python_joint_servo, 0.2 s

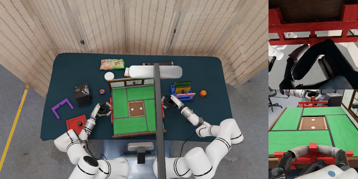R joints 33 -81 6 -75 -94 50 59, 390 -169 116, -8 91 -40, 100 7 -2, 15, tips 14 96 114, 4 115 148, -8 77 94, -25 82 77, -43 75 77. L joints -38 -106 30 -53 61 93 -70, 362 178 114, 7 -97 24, 100 8 5, 21, tips 18 96 115, 44 115 141, 34 76 79, 51 74 70, 61 80 51. Camera 15 45 1238, 40 -2 -92, -3 -100 1
right.servo_j([0.578, -1.416, 0.104, -1.314, -1.636, 0.870, 1.037])
right.gripper.move(0.015)
right.move_thumb(0.014, 0.096, 0.114)
right.move_index(0.004, 0.115, 0.148)
right.move_middle(-0.008, 0.077, 0.094)
right.move_ring(-0.025, 0.082, 0.077)
right.move_little(-0.043, 0.075, 0.077)
left.servo_j([-0.656, -1.849, 0.526, -0.934, 1.073, 1.624, -1.229])
left.gripper.move(0.021)
left.move_thumb(0.018, 0.096, 0.115)
left.move_index(0.044, 0.115, 0.141)
left.move_middle(0.034, 0.076, 0.079)
left.move_ring(0.051, 0.074, 0.070)
left.move_little(0.061, 0.080, 0.051)

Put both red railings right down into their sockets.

right.servo_j([0.577, -1.420, 0.104, -1.309, -1.638, 0.870, 1.039])
right.gripper.move(0.029)
right.move_thumb(0.014, 0.096, 0.117)
right.move_index(0.004, 0.118, 0.150)
left.servo_j([-0.655, -1.851, 0.527, -0.928, 1.073, 1.621, -1.233])
left.gripper.move(0.068)
left.move_thumb(0.023, 0.089, 0.126)
left.move_index(0.044, 0.131, 0.144)
